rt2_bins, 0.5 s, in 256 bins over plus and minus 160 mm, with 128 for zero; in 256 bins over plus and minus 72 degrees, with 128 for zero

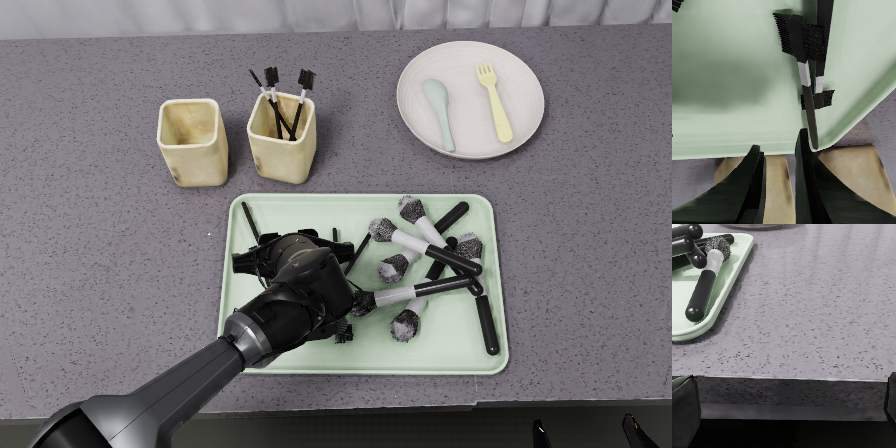R 177 -280 35, 94 7 -33, 6 -100 -3, 100. L 403 79 64, 60 24 -77, -19 97 15, 21. Camera 8 -2 857, 47 1 -88, 1 -100 -1

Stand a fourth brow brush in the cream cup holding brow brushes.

0 128 128 128 128 128 128 0 128 128 128 128 129 128 199
